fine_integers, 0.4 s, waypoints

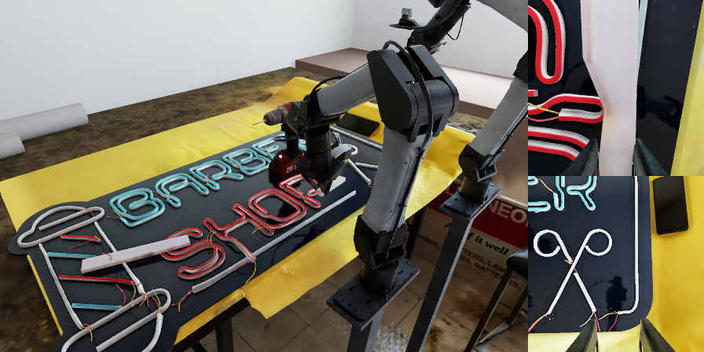R 277 -267 330, 51 0 -86, 0 -100 0, 28. L 247 115 78, 4 -27 -96, -99 -12 -1, 23. Camera -219 720 571, 64 -56 -52, -66 -75 0
27738,-26732,32999,30276,88,8325,2839,24678,11511,7809,21996,-19633,3236,2318

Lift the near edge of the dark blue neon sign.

27455,-21269,27413,29721,5905,7096,2820,23822,23746,8732,26731,-13436,4540,0
